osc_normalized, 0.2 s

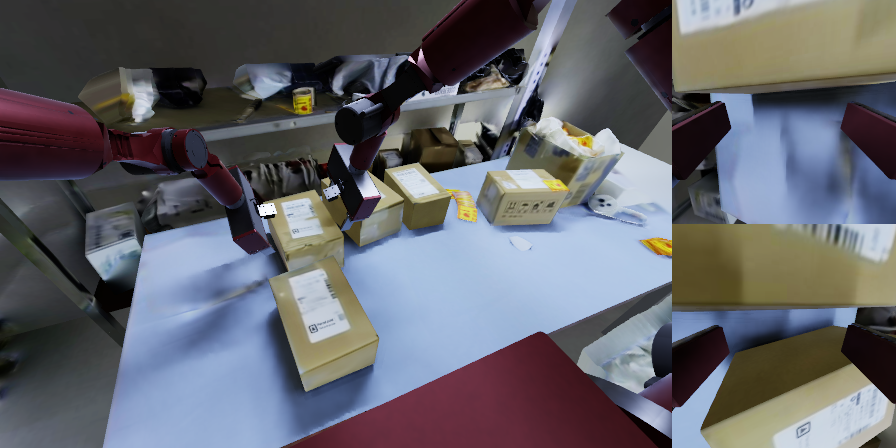R 612 -233 100, 30 16 -94, 95 2 31, 92. L 604 -44 96, 30 -26 -92, -95 -1 -31, 92. Base. Head -22 42. Camera 90 -22 556, 69 -27 -67, -37 -93 0

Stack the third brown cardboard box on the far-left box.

[0.000, 0.001, -0.061, 0.000, 0.000, 0.000, -0.99, -0.005, 0.001, -0.060, 0.000, 0.000, 0.000, -0.99, 0.000, 0.000, 0.000, 0.000, 0.000]
